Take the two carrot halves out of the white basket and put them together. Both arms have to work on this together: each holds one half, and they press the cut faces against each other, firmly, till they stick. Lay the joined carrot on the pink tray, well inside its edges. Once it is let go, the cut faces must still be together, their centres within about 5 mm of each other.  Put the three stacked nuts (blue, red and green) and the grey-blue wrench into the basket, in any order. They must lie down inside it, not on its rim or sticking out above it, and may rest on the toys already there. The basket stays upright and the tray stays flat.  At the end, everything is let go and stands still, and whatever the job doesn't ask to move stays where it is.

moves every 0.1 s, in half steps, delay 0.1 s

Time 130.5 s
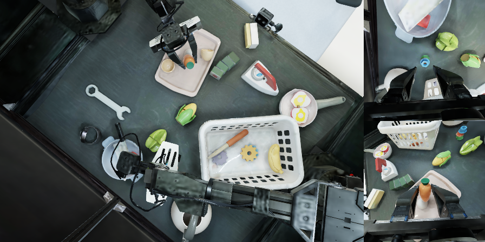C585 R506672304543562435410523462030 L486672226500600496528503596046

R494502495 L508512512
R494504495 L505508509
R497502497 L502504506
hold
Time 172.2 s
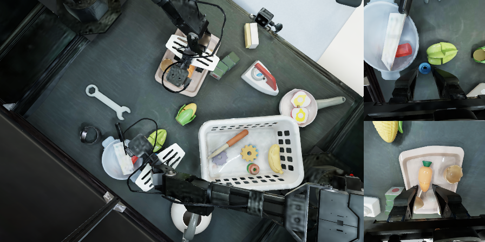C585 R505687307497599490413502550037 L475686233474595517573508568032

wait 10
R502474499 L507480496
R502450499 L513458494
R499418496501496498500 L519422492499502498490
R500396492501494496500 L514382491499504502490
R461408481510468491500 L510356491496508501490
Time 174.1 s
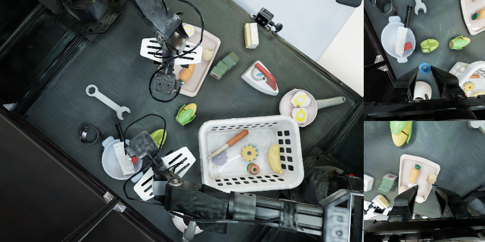C585 R490669303504600501401504511037 L482658233481597516581507558032

R365502464498432465500 L639442489485542492490
R367502463485438465500 L658474489483544491490
R369502463475444466500 L664488487483544491490
R369502463463450469500 L661498486484544490490
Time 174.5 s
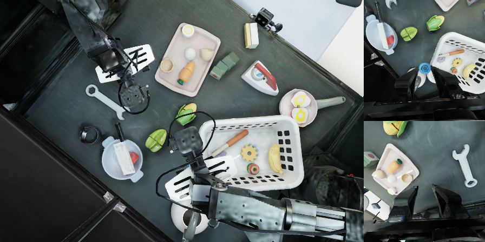C585 R466669297522598503409521463037 L506649232489599511594507534032

R369504463454454474500 L657508485484542488490
R369506461447456485500 L624546487486532490490
R368508459441458493500 L589578489489524493490
R414532459456474499500 L546602492494512495490
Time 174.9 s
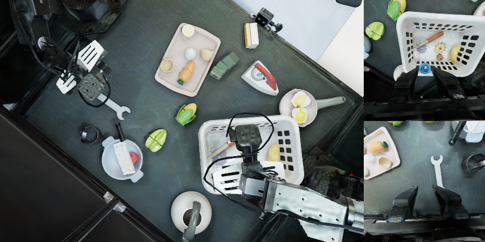C585 R442669291535592485432514428037 L530653231496600504599503511032

R459558462473486500500 L520608496
R500560473489494499500 L506600498
R511548482 L503592497
R512528492 L504570499
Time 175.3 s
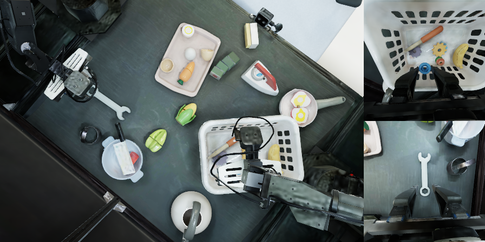C585 R433676285536589472440499420037 L534669230496600503600504507032

R512516498 L504550499
R509510501 L504530499
R507510504 L503518497
R507508502 L506512498
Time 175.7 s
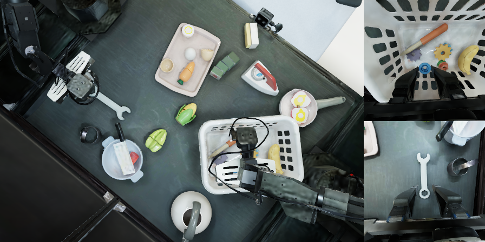C585 R434678284536589472440499420037 L534676231496600503600504506032

R507508502 L506510498
R507508502 L506510500
R504504501 L506510498
L504506499
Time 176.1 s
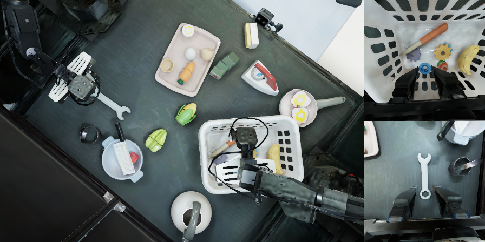C585 R435679285537589473440501420037 L534677230496600503600503506032

L501504498
L504504499
hold
hold
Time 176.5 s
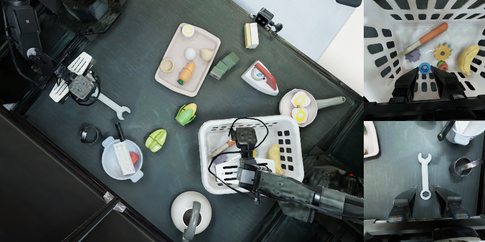C585 R435679285537589473440501420037 L534677230497600503600502506032

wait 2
R510514491 L500514500
R519528481 L499530498
R521536479 L499538496
R516538478 L499536498
R507530483 L499524498
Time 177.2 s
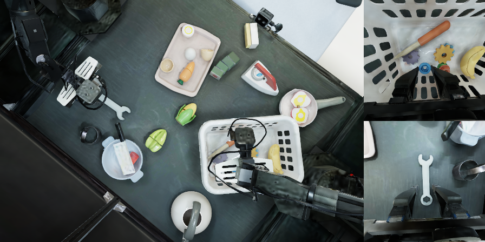C585 R438684283537589474440502420037 L535681230498600503600502506032

R503524489 L498510499
R500512492 L498502499
R499502496
hold
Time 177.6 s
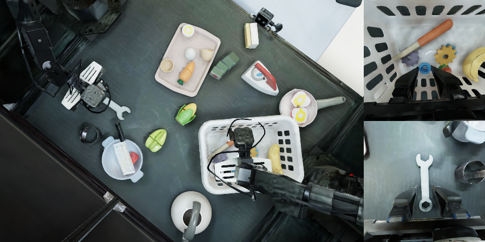C585 R439689281537589473440501420037 L535684230498600503600502506032

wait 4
L501502498
hold
L503502497
hold
R499498498499498498464 L499500498500500500514
R499498496498498499464 L499500498500500500510
R499500498500500500477 L501500498500498500509
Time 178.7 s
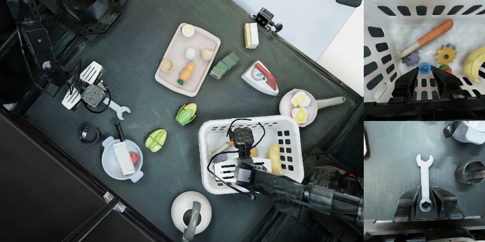C585 R439689281538589473440501420022 L535684230498600503600502506037

R498500499500502500482
R498500499500500500482
R498500499500500500482
L499474502
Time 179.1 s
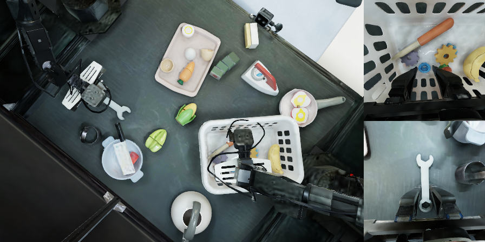C585 R439689281538589473440501420020 L535684230498600503600502507041

L498448501
R501480502 L495412506
R504458505 L492388507
R509432508 L494360514
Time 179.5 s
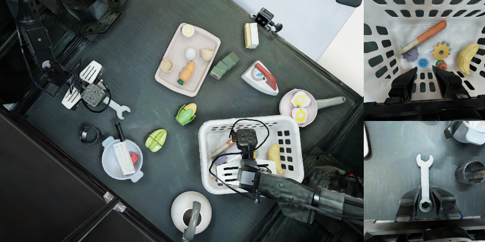C585 R439687282538589474440502420020 L536676230499600503600501507041

R514418510 L498342520
R532406501496488501490 L532356544501496502500
R552402492496478501490 L568380565499490502500
R589414469494462500490 L602422586501492502500
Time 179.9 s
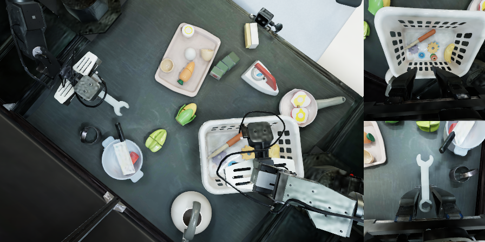C585 R442673283538589474441502419020 L539653233499600502599500511041

R614430448492450500490 L620456593501494502500
R633438434489446499490 L631478594
R638444431489446499490 L634488591498504501500
R640446430489448497490 L634488589498510499500
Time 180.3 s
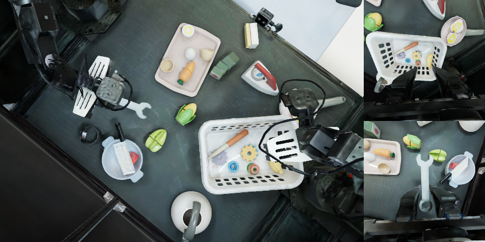C585 R460661275544588481466498406020 L559645249498600502599502517041

R639446428487452498490 L634490589495512497500
R642450429484458496490 L617492575494510500500
R644452431482464495490 L601490569494508500500
R648460431481472493490 L566490551
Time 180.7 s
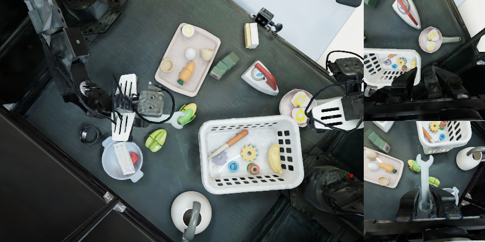C585 R483653263549586488492491401020 L581644263499600498599501512041

R651464433481478491490 L543492537
R653474434482486489490 L520492523
R655482438483490486490 L509494514
R656484435483496484490 L501494510
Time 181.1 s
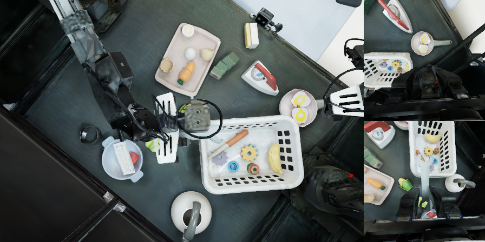C585 R507649251555583486503481402020 L588644268499600496599501510041

R656482435483498484490 L499494509
R649494442486498488490 L500494508
R642506446488498489490 L499494509
R598540466497498497490 L500496508
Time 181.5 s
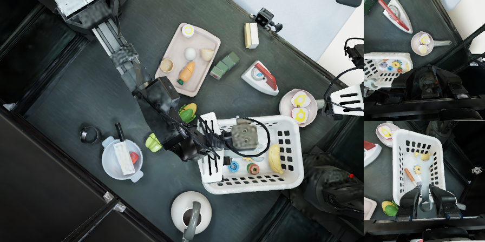C585 R532651239560578481503474403020 L588643269499600497599502511041

R558560484503500503490
R528564496506500506490
R514556498507500508490
R511528501504500505490
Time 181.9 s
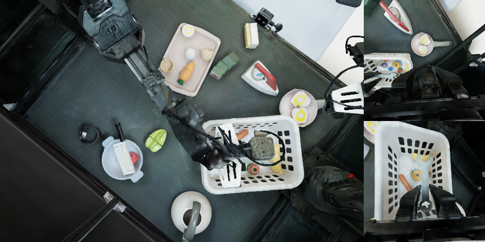C585 R541666236557581484504478402020 L588643269498600497599502511041

R511510503
R513490502
R515480502
R513480502
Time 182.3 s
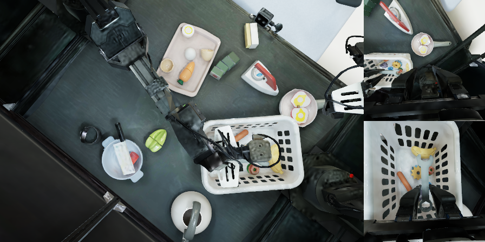C585 R541672235554583486504481402020 L588643269498600497599502511041

R514476504
R516474504
R514474504
R511476503
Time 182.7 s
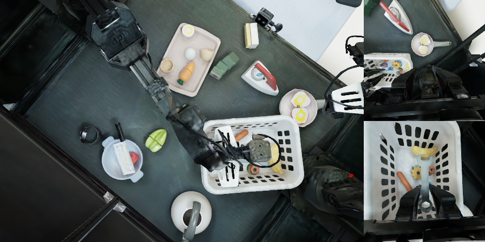C585 R541672236554583486504481402020 L588643269498600497599502511042

R509480503
R504476499
R501480498
R501482498
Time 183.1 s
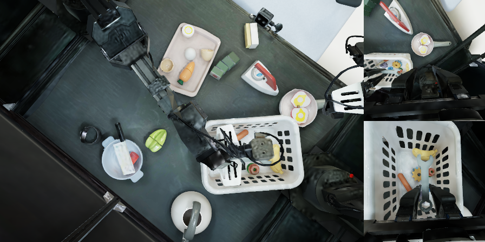C585 R542671236555582486505480402020 L588643269498600497599502511041

R499486498
R499492498
hold
hold
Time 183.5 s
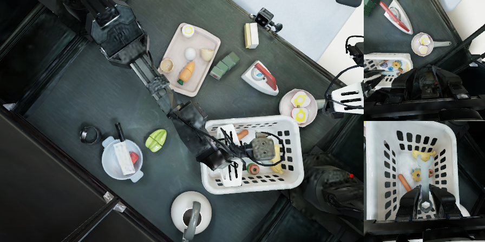C585 R542669236556582485504479402020 L588643269498600497599502511041

hold
hold
R504518505505500503490
R507536508510500505490
R505558509512500507490
